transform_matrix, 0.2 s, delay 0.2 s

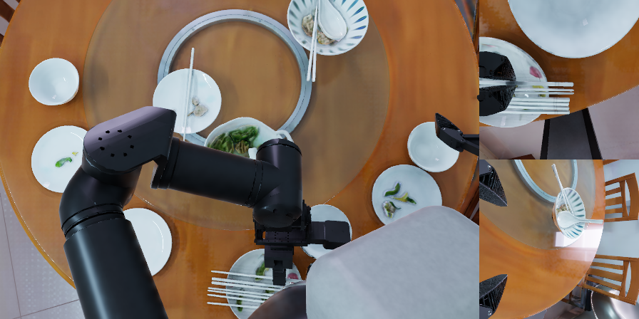R 377 -343 215, 79 21 -58, 26 -97 0, 92. L 77 45 55, -52 -1 -86, -84 22 50, 5. Camera 169 123 1002, 19 -3 -98, -14 -99 0
right matrix: 0.562 0.260 0.785 0.377 0.149 -0.966 0.213 -0.343 0.813 -0.003 -0.582 0.215; gripper: 0.092
left matrix: -0.180 -0.836 -0.518 0.077 -0.976 0.217 -0.011 0.045 0.122 0.503 -0.856 0.055; gripper: 0.005

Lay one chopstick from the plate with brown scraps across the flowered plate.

left matrix: -0.180 -0.840 -0.512 0.074 -0.977 0.215 -0.009 0.046 0.118 0.498 -0.859 0.047; gripper: 0.020
